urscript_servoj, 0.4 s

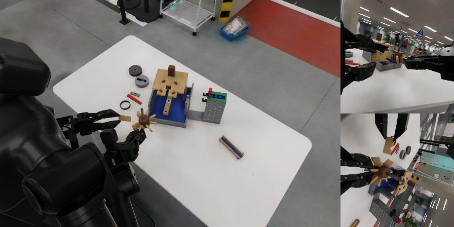R joints 15 -50 48 -142 -10 31 -38, 314 -66 112, 85 33 -40, 48 -81 35, 6. L joints -8 58 -84 -134 -39 47 31, 297 55 109, 85 -49 -19, -32 -18 -93, 27. Camera 17 -490 976, 42 37 -83, 65 -76 -1
servoj([0.2648, -0.8745, 0.8394, -2.4746, -0.1783, 0.5396, -0.6547]) # right
rq_move(239) # right
servoj([-0.1356, 1.0151, -1.4668, -2.3459, -0.6735, 0.8129, 0.5490]) # left
rq_move(181) # left

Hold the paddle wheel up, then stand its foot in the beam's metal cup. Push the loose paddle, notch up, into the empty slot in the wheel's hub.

rq_move(255) # right
servoj([-0.1709, 0.9682, -1.4847, -2.3306, -0.7033, 0.8357, 0.4978]) # left
rq_move(255) # left
